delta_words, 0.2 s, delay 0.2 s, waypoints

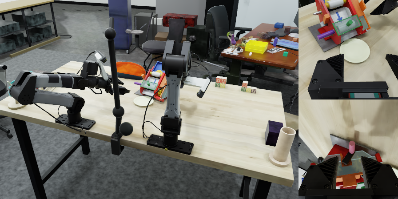R 152 655 1296, -9 83 55, -47 45 -76, 47. L -131 609 1235, 86 32 40, 42 -2 -91, 93. Camera 740, 0 49 87, 100 0 0

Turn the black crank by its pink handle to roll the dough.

R left 5 down 6 tipnear 1 ccw 1 tipleft 1 close 1 L right 1 up 1 tipaway 0 open 1
